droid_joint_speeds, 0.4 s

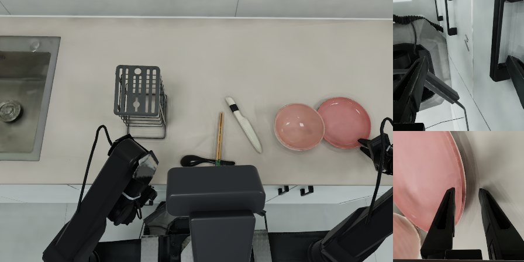R joints -46 110 -34 -16 39 24, 284 -489 21, 59 17 -79, -68 -43 -59, 21. L joints -43 146 -3 -66 25 -127, 160 247 -115, 28 19 -94, 96 -10 27, 77. Camera 28 32 939, 33 -2 -94, -3 -100 1

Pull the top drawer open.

[-0.03, -0.39, -0.14, 0.65, -0.08, -0.19, 0.61, 0.03, 0.22, -0.04, -0.16, 0.01, 0.04, 0.34]
